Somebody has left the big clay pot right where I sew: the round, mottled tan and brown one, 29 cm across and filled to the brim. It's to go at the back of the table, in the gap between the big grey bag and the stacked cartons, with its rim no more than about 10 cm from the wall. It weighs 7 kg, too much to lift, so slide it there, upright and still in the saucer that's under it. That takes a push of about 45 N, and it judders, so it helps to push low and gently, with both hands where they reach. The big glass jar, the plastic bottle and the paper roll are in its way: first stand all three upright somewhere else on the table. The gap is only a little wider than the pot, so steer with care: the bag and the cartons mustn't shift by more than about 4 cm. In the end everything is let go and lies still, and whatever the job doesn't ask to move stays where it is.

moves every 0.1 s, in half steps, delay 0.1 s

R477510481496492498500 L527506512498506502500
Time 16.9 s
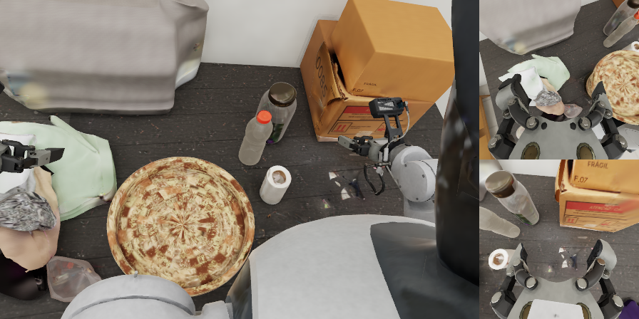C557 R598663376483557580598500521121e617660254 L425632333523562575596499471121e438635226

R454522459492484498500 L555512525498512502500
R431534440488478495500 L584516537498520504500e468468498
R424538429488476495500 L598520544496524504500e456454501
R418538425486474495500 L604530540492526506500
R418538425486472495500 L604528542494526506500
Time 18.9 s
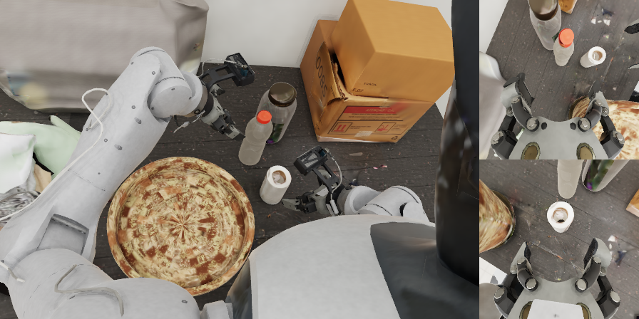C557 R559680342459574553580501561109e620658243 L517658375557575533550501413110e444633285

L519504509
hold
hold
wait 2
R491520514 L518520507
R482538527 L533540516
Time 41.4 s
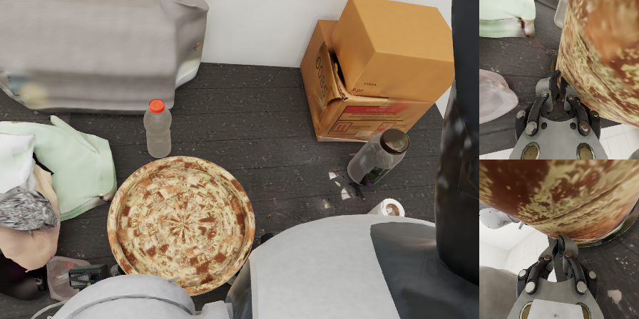C557 R515698295402516512519553583000e630654238 L466700301510534594593462503000e420612232

R499478514500506504500 L538450542515502489500e502504496
R501478514500506506500 L549442549517504487500
R501476516502508506500 L551442551517504487500e504508498
R501478518502508504500 L557440557515504487500e504510498
R501480518502506504500 L549446555515502487500
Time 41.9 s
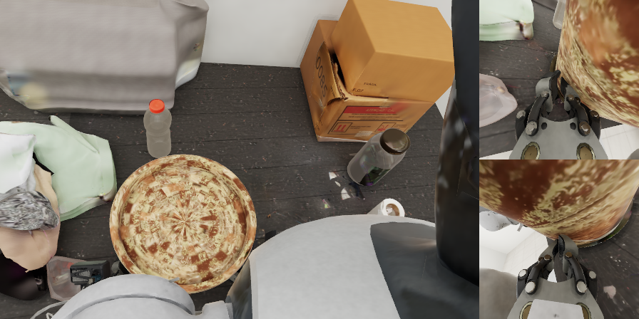C557 R517697296403516516522554581000e631653237 L465700301510535593593464503000e419610232

R499478518502506504500 L581422581521504481500e508518500
R499478520502508504500 L555442559515502487500
R499476516502506504500 L581424579519504481500e508520498
R499476518502506504500 L556440561517502485500e508516496
R501476514502506504500 L577424579521504481500e510520497
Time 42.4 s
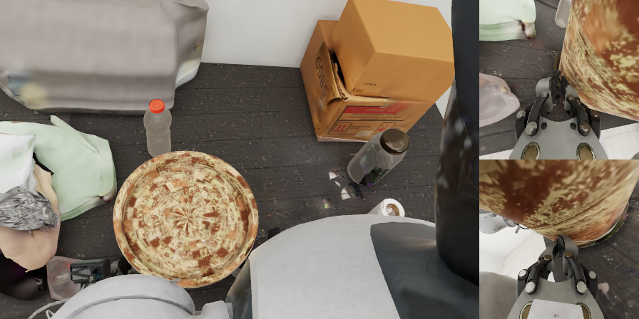C557 R518696299403517520526553581000e631652236 L467699303510536593594465504000e419610233

R503474516502506506500 L556436563517502485500e506516500
R499478512502504506500 L598406598527504476500e512528497
R497480514502506504500 L558432566519502483500
R495482510 L589410587527504478500e512528499
R495480512502504504500 L558436564521502485500e510522495
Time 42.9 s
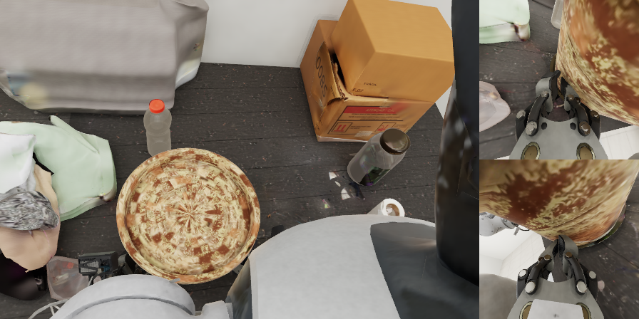C557 R519695301404516524529553580000e631652235 L468698305509537592594466504000e419610233

R493482512502504504500 L583418581525504479500e514530495
R493482514502506504500 L558438564519502483500
R493482510502504504500 L587420581525504477500e514532497
R500500500500500500500 L500500500500500500500
L500500500500500500500
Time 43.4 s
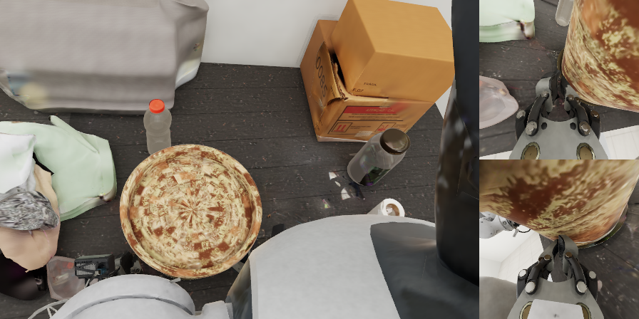C557 R519695302405517526531553579000e631652234 L467699304508539592595468505000e419610233

L488506493
L487510487
L500502496
hold
R495518490500496502500 L505510512506502494500
R489536477502494504500 L514520527513504487500
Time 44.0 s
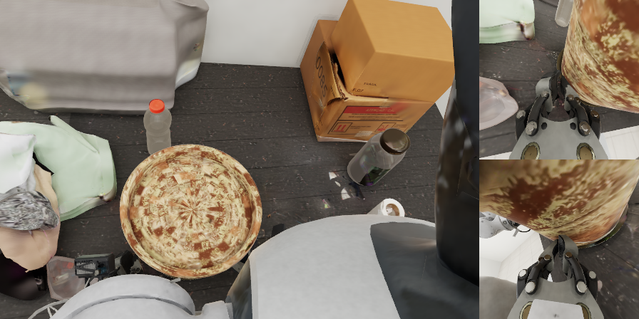C557 R519695301404516525530553579000e631652235 L467700304509538592594467504000e419611233

R477544481500492502500 L516520531515502485500
R469538490500490502500 L514516527515502485500
R476514505 L515504519510502493500
R487498509 L513494513
R495486510 L516484507
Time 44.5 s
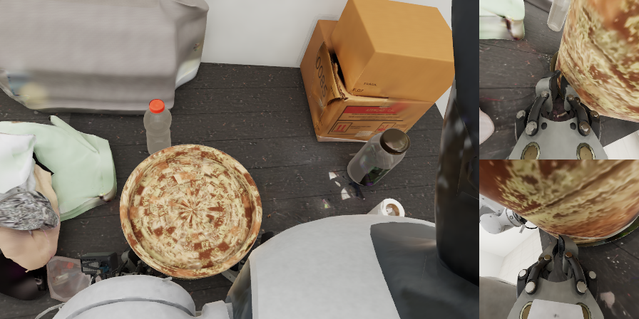C557 R515703298403514519524553581000e627655239 L470703310514527595591458498000e423618232

R501480512 L518480507
R505474512 L519474509
R505472514502506504500 L521470511502502494500
R503474514502506504500 L525468516504502494500
R503476512500506504500 L527464520506502494500
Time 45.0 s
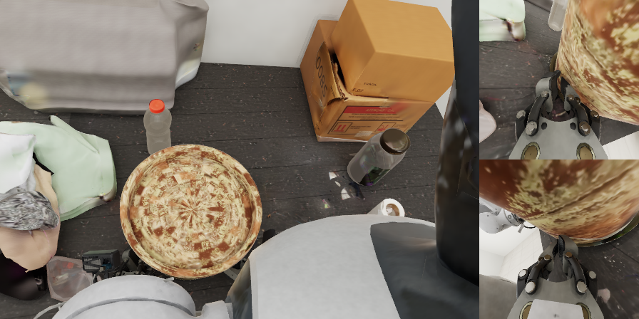C557 R516701299403515519524553581000e628654238 L470701309513531594592461501000e422617233

R501476514502506504500 L529460522508502492500
R501476514502506502500 L531456526509502490500
R501476516502506502500 L532454530511502491500
R503474516502506504500 L546442537511502489500
R503474518502508504500 L544448537511504491500
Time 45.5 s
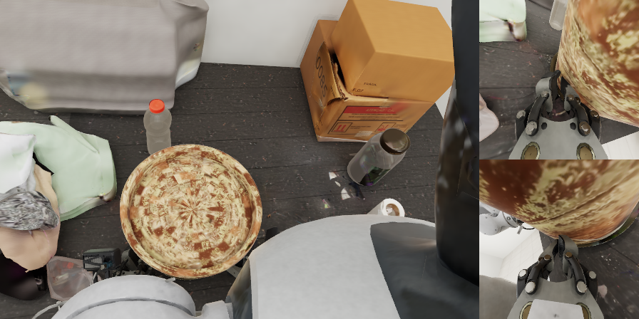C557 R517699300404516522527553580000e629653237 L470701309511534594592462503000e421615233

R503476518502508504500 L542446539515504489500
R503474514502506506500 L538446540515504489500
R501474514502506506500 L538446540515504491500
R499474514502506506500 L535446544515502491500
R501476516502508504500 L545434553517504489500
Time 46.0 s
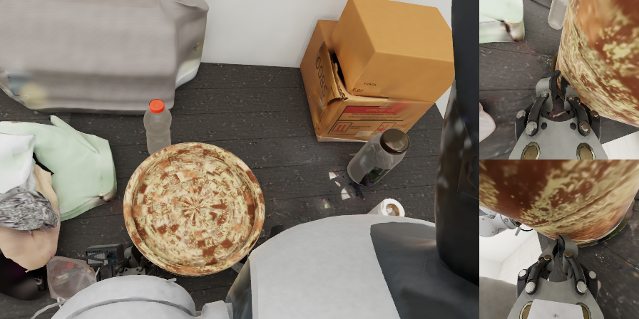C557 R519698302405516526530553579000e630653235 L472700311511535593593462503000e421615234

R503476518502508504500 L543440551517504489500
R503476516502506504500 L554428561519504485500e506510498
R501478518504506504500 L547438555517504487500e506510498
R497480514502506504500 L541440545517504489500
R497480516502506504500 L559428556519504485500e506514498
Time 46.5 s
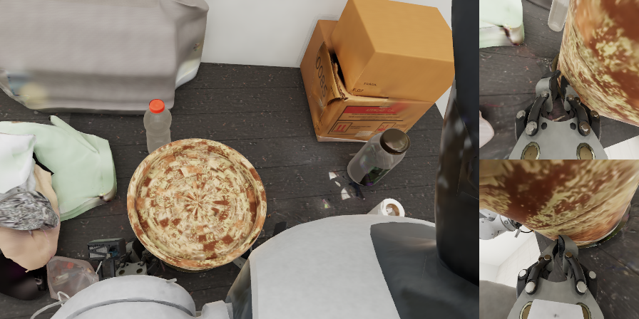C557 R520696305406516530534553578000e630652234 L472699313511535593593463503000e420615234

R499480518502506504500 L559430558519504485500e508514498
R499478520502508504500 L551434555517504487500
R499478518502506504500 L583408579523506479500e510524503
R499478520502506504500 L553434557517502485500e510518499
R499478520502508504500 L583412579523504479500e514530499
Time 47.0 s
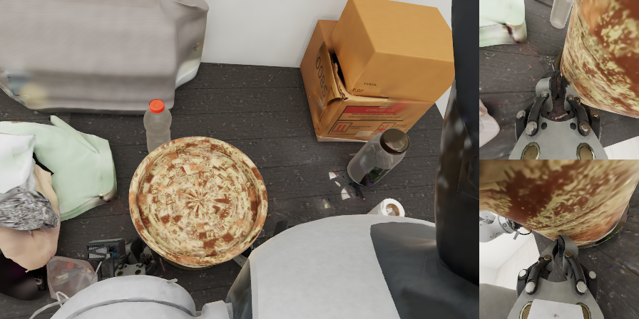C557 R521695306407516532536553577000e630652233 L472699313510537592594465504000e420614234

R501478522504508504500 L557434559519502485500
R499478520504506506500 L585414579523504479500e516532503
R499478522504508506500 L558436562519504485500
R499480520502508504500 L585418581523506479500e518536501
R501480522502508504500 L558438564517502485500e514528499
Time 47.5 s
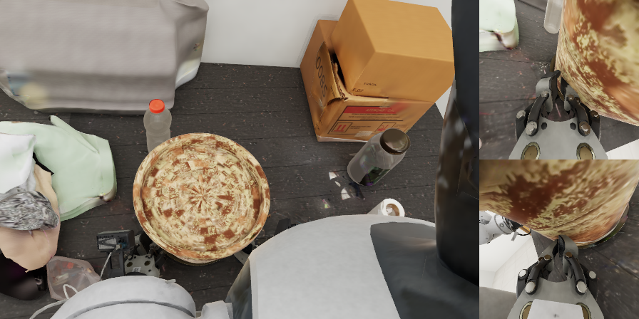C557 R522695308408516536539553575000e630652233 L474698315510537592594465504000e421616235

R501480518502506504500 L587418581523506479500e520538499
R505480518504506504500 L559436560519504483500
R501482514502506504500 L585420579523506479500e520538503
R501482518502506504500 L557440559517502485500e516528499
R499486516502506504500 L587420583523504479500e522542501
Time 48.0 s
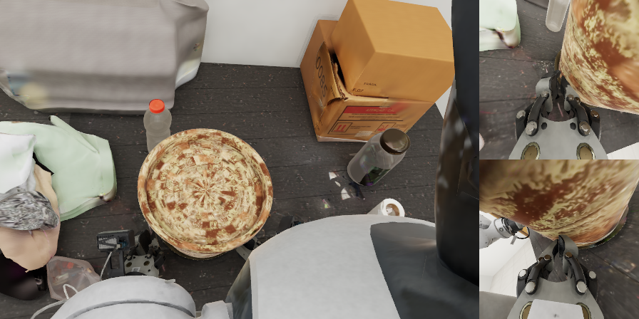C557 R523694310409516539541553574000e629652232 L476698318510537592594465504000e421616235

R501486520502508504500 L558438562517502485500
R500500500500500500500 L500500500500500500500
R500500500 L500500500500500500500
L517484511504502494500
L510486509504500496500
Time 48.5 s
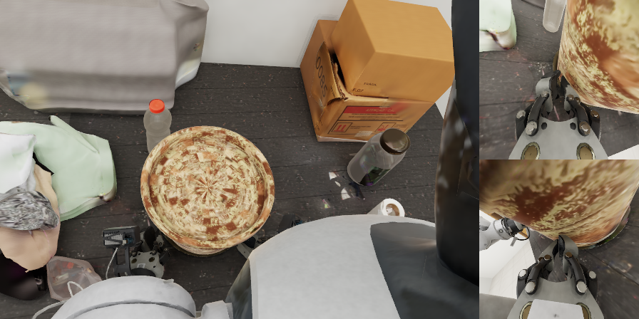C557 R523693311410515540542553574000e629652232 L478698319510537593594465503000e422618235

hold
hold
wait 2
R496514492 L494510506504500496500
R491530483500498502500 L489520511506502494500
R483538483 L489526515508502494500
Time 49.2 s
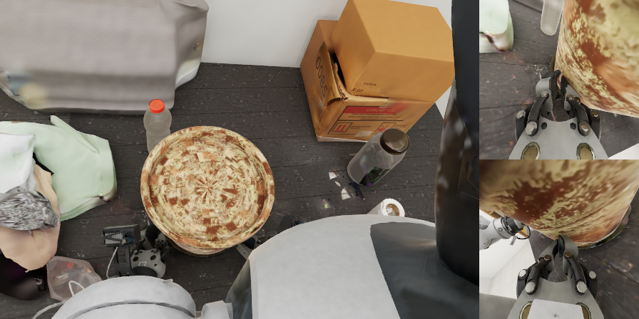C557 R523695310410515540541553574000e629652232 L478698320512534593593462502000e423619235

R479536489500496500500 L495522520508502494500
R476528499 L501520518508502494500
R478524507500496502500 L507516516508502494500
R483508511 L513504511
R491496514 L518492507
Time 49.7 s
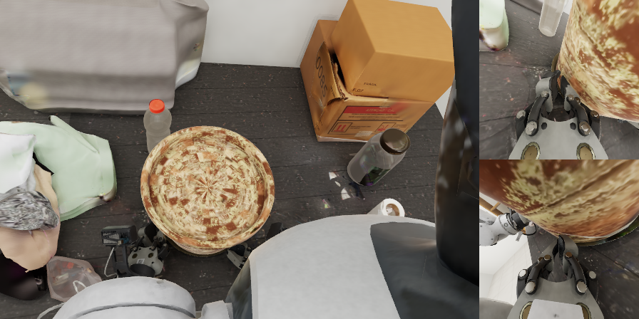C557 R518702309408514537538553575000e625655235 L477702324515527595591458498000e426624235

R495488512 L518484503
R495482514e496500500 L518482503
R497478516502504502500 L522478505
R499472518502506502500 L524472507
R501470516502506504500 L527468512504504494500
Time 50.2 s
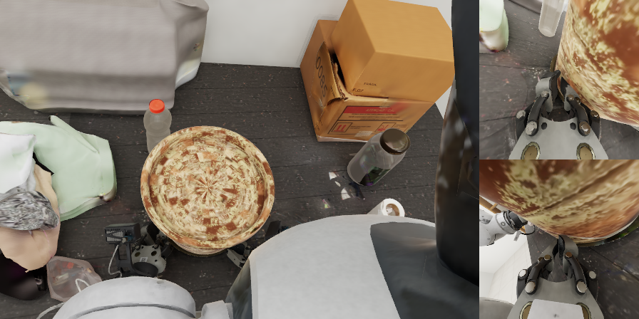C557 R518702309408516536539553575000e625655236 L478701324513529595592460500000e425624235

R503466518504506506500 L529464514504504494500
R501468522504506504500 L529460518506504494500
R501468522504508504500 L533456522508504492500
R505466524504508506500 L535452526509504490500
R506464526504508506500 L534450530511504491500
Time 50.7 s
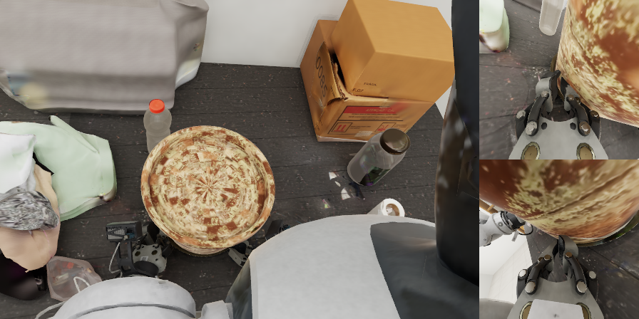C557 R519701310409518538541553574000e626654234 L479701324512532594592462501000e424623236

R505464524504508506500 L534448534513502491500
R505464524504508506500 L536448536513502491500
R507466524504508506500 L538446536513504491500
R505468522506508506500 L538444538515504491500
R503470522506508506500 L538444538515504491500
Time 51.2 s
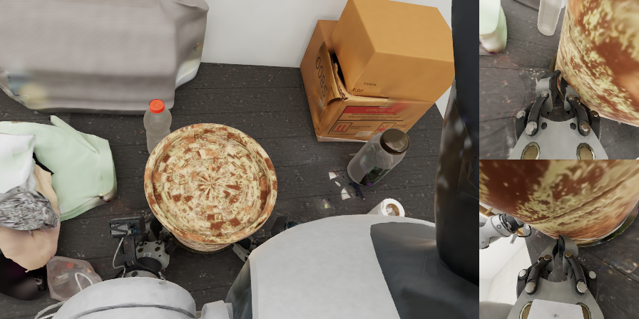C557 R522699312411518542544553572000e626653233 L480700325512534593593462502000e424623236

R503472522504508506500 L538444540515504489500
R503472522504508506500 L538442542515504489500
R501472522504508506500 L538440542515502489500
R501472522504508506500 L538440542515502489500e508512498
R501474522502508506500 L540442540515504489500
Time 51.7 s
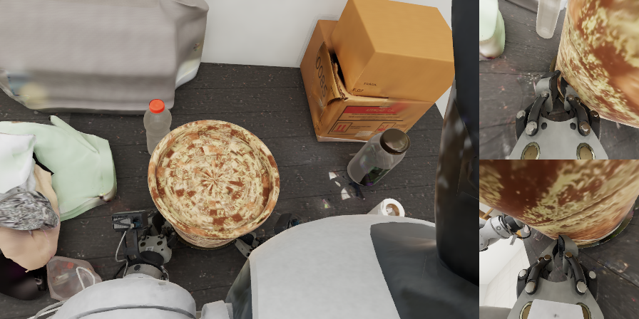C557 R523697315412517545547553571000e626653232 L480699328512534593593463502000e424623237

R501472524504508506500 L551430551517504487500e510516501
R502472526504508504500 L549436547515504489500e510516499
R504470526504508504500 L551434549515504487500
R506470528504508506500 L586404575521508481500e517528509
R500500500500500500500 L500500500500500500500
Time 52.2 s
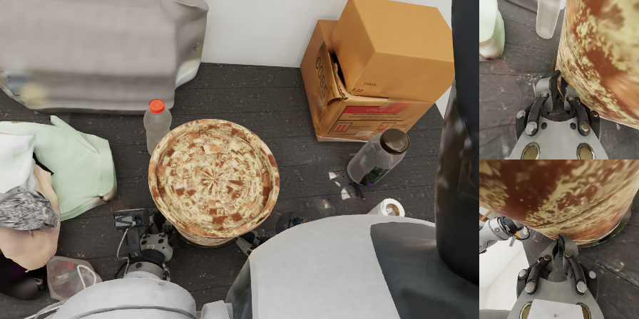C557 R524696316414517548549554569000e626653231 L479700327510536593593464503000e424623237

R500500500 L500500500500500500500
L488508493
R500498502 L483516485
hold
R500498502
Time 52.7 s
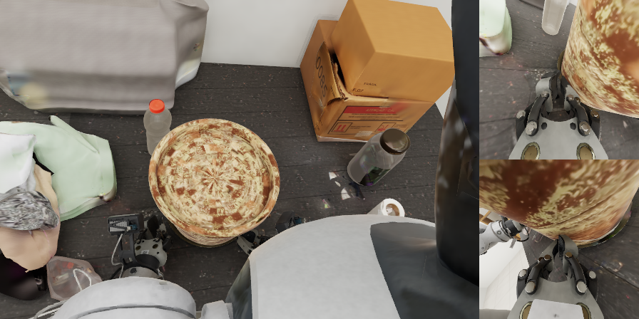C557 R524696316414517547549553569000e626653232 L477701326509537592594465504000e424622237

R500498502
R500498502
R494512494502500502500 L507506510506502494500
R487528485504496504500 L517510519511506491500
R479536487502494504500 L517514521513506491500
R476534499500494502500 L515510519513506491500
R482514507 L515502511508502494500
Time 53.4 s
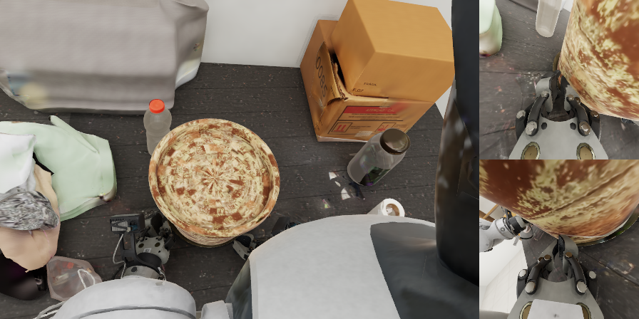C557 R521701315412514545545553572000e624654234 L480702329515529594591459498000e426626237

R489498509 L516492507
R487498513e489506509 L518486503
R489488515 L520482503
R491478517 L522478505
R493470522502504504500e492502500 L524472507
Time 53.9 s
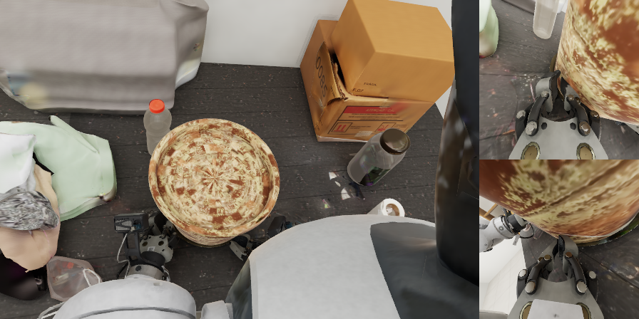C557 R520702315411515543544554572000e623655235 L482702330514528595592460499000e427627238

R499468520504506504500 L525468512502504494500
R498462526504508504500e494500494 L527464516504504494500
R501464522502508506500 L529460520506504494500
R503462524504508506500 L533456522508504492500
R503462524504508506500 L535452526511504491500
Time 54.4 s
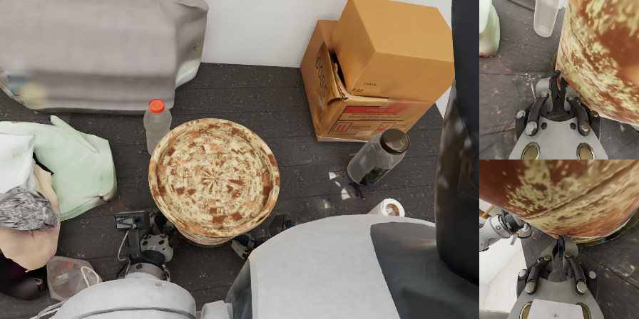C557 R521701315412517544546553571000e624654234 L482701330513532594592462500000e426626238

R504456530504510506500 L536448530511504491500
R504460530506510506500 L538446532511504491500
R505462524506508508500 L534446534513504491500
R505462524506508508500 L544438541513504491500
R509464525506508508500 L542444537513504491500
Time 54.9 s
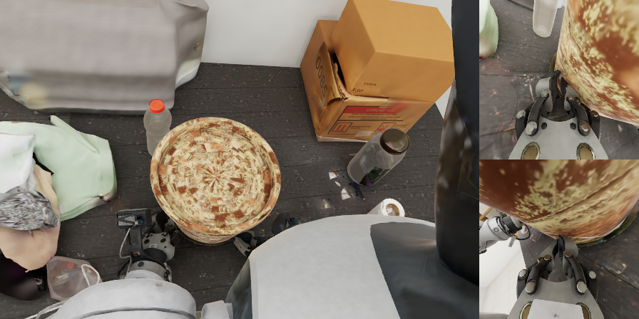C557 R523700317414517547549553569000e624654233 L482700331513534593592462501000e426626238

R508462529506508506500 L542446535515504491500
R506468526504508504500 L544442537515504489500
R501472522504508504500 L540444536513504489500
R501470520504506506500 L546438541515504489500e510514501
R498466528504510506500 L544442541515504489500e510514501
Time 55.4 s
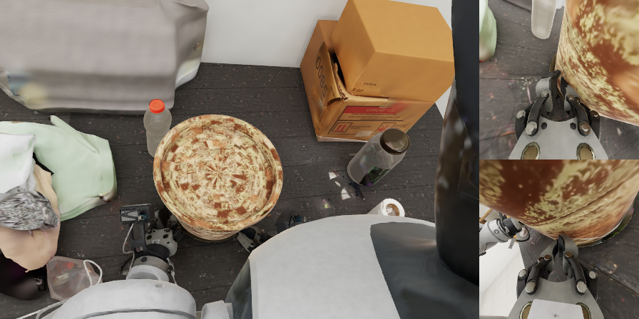C557 R524698319415517550550553568000e624653232 L484699333513534593593463501000e426626239

R496470526504508506500 L542440539515504489500
R499470524504506506500 L551432545517504487500e512516507
R505468524504508506500 L555432549515504487500e514520507
R509468525504508506500 L547438547515504489500
R509468523506508506500 L570418562519506485500e515524513
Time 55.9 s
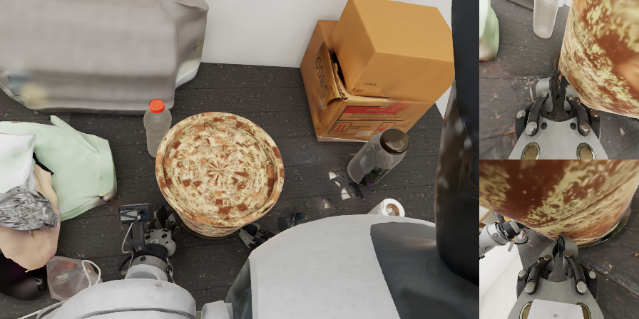C557 R525697321417517553553553566000e624653232 L483699333512535593593464501000e426626239

R509472525506508504500 L551436549515504487500
R507476522504508504500 L570418562519506483500e517526511
R500500500500500500500 L500500500500500500500
R500500500 L500500500500500500500
L492504496
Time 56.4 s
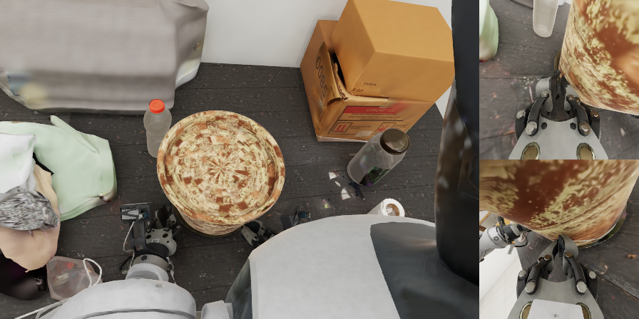C557 R526695322418516555554553565000e624653231 L483700333512536592593464502000e426626239

L488510491
hold
hold
R496510492 L497504520504508496500
R491522483502498502500 L496508538506516494500
R483532481 L493510544508518494500
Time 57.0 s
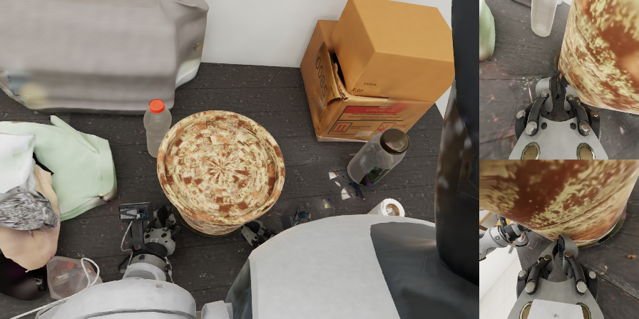C557 R526696322418515555553553566000e624653232 L482701334516535592593463498000e426626240

R479534489500496500500 L500506540508518494500
R476526499500494502500 L504508532508518494500
R478522507 L506506526508520492500
R485508511 L509500517504512496500
R491496510 L512492509
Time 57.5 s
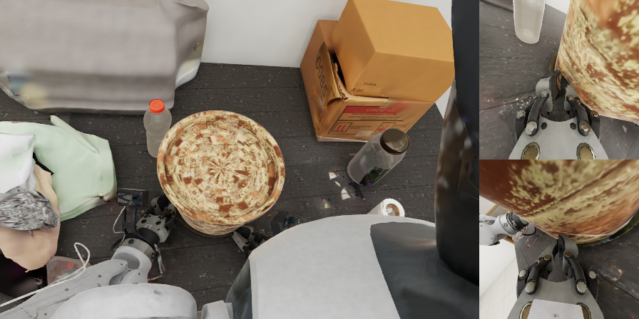C557 R522702321416514552551553568000e621655235 L483703342533527590588458481000e426627244

R497486512 L520484503
R499478516 L518480503
R501472518 L522474505
R503470518 L524470507
R509466521504506504500 L527466512504502494500
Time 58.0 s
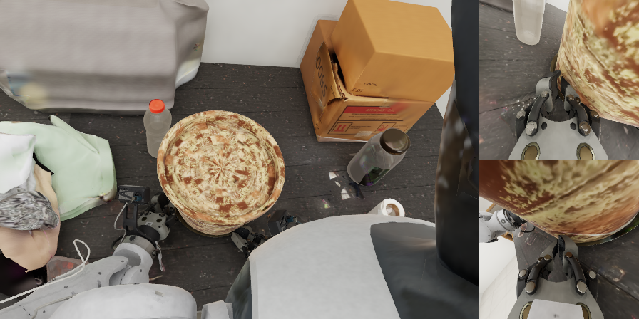C557 R521703320415517550551553568000e621655235 L483702342532530590590460482000e425626245

R511464521504506506500 L529462514506502494500
R511464525506508506500 L533458518506504494500
R512466527506508504500 L535454520506504492500
R512466529506510504500 L539450524509504490500
R512464531504510504500 L540446528511504491500
